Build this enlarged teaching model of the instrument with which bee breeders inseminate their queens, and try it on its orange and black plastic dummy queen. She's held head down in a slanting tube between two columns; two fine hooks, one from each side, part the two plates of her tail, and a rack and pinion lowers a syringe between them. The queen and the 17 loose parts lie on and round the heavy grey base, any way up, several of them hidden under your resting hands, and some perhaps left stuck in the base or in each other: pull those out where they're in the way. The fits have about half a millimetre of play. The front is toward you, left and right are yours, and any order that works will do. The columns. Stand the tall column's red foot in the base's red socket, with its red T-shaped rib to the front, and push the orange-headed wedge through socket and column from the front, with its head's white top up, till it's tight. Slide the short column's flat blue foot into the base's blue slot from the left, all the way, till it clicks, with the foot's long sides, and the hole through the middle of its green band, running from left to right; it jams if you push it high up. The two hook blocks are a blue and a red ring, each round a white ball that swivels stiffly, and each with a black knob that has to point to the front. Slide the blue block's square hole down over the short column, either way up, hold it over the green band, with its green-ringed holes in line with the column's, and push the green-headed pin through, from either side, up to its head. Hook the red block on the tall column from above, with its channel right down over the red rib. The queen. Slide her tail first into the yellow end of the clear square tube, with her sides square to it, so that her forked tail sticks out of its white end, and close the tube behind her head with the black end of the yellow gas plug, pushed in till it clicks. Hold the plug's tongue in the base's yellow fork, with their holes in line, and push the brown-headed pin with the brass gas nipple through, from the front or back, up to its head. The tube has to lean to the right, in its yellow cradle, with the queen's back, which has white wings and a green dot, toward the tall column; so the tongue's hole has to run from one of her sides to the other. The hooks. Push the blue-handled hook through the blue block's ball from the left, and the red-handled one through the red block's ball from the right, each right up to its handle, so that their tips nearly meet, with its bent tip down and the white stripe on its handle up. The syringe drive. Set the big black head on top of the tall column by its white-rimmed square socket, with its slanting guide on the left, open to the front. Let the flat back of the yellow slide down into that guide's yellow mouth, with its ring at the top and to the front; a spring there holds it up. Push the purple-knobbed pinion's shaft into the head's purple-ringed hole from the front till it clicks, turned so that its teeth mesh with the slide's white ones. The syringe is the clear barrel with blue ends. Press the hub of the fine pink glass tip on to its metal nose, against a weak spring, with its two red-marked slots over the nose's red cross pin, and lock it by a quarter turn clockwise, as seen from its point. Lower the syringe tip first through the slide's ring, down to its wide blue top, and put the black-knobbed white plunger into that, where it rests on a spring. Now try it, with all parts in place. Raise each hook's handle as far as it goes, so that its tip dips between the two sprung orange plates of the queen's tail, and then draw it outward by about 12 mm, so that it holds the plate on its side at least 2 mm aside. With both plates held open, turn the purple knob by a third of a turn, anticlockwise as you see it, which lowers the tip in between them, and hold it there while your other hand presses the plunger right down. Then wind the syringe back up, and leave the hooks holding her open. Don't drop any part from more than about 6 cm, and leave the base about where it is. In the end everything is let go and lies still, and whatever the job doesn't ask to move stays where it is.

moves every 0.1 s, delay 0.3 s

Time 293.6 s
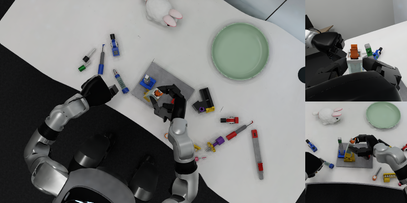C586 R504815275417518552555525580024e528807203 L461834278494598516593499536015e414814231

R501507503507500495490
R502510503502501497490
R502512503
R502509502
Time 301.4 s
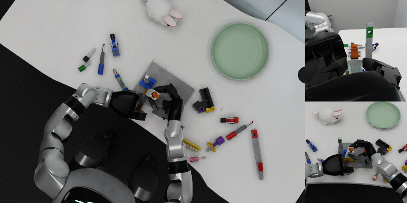C586 R503829276417519553555504584024e525812199 L490845265540591494578463449015e432808250

hold
hold
hold
L499499502
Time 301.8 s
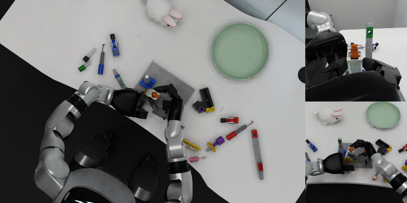C586 R503829276417519553555504584024e525812199 L491846266540591494577463449015e433806251

hold
hold
L501500503
L502500505
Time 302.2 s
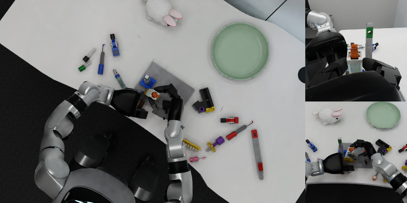C586 R503829276417519553555504584024e525812199 L491846266540591494578463449015e433806251

L502501506
L502501506
L502501505
L501501505
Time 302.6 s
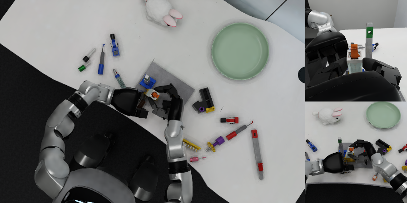C586 R503829276417519553555504584024e525812199 L492845266541591493577462449015e434806252

L501501505
L501501504
L501501504
L501501504
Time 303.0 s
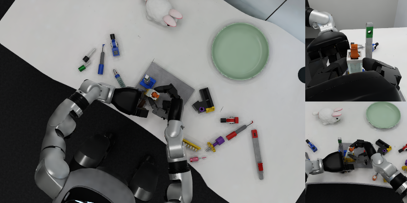C586 R503829276418519553555505583024e524812199 L492845266541591492577461449015e435805252

L501501504
L501500504
L501500504
L501500504
L501500504
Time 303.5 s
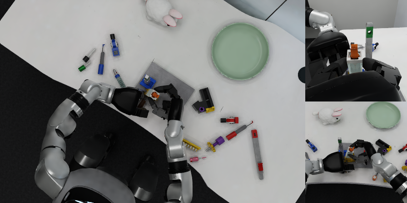C586 R503829276418519553555505583024e524812199 L492846266540591492577462449015e435805252

L501499504
L501499504
R500501500 L501499504
L501499504
L501499504
L501499504
L501499504
L501499504
L501499503
L500499502
hold
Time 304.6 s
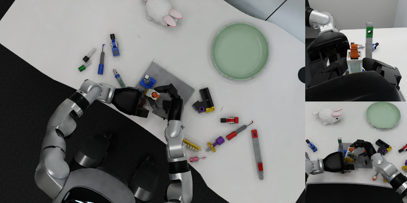C586 R503829276417519553555504584024e524812199 L492846267540591493577463449015e435805252

hold
L500499502
L502499504
L502500506
L503500505
hold
